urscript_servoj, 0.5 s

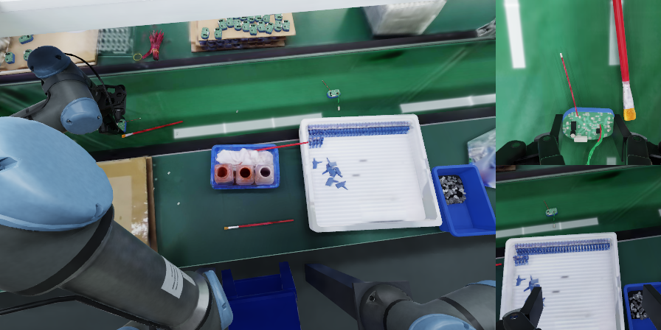R joints -73 -55 -111 -76 82 15, 380 -371 430, 50 0 -87, -2 -100 -1, 88. L joints -60 -121 -100 -48 90 115, 598 500 6, 0 0 -100, -100 -7 0, 47. Camera 225 77 738, 28 -2 -96, -3 -100 1
servoj([-1.2789, -0.9532, -1.9356, -1.3213, 1.4268, 0.2638]) # right
rq_move(0) # right
servoj([-1.0454, -2.1165, -1.7507, -0.8391, 1.5691, 2.0130]) # left
rq_move(119) # left

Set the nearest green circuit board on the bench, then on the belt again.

servoj([-1.0672, -1.9250, -1.8472, -0.9364, 1.5437, 1.8665]) # left
rq_move(238) # left
